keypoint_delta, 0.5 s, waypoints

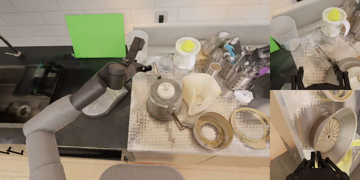R 735 851 125, 14 80 59, 18 -60 78, 5. L -7 615 508, 38 60 71, 88 0 -47, 72. Camera 911, -6 86 51, 100 7 0

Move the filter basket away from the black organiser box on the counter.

R499502496497514481504490514 L499500500504500498496500502
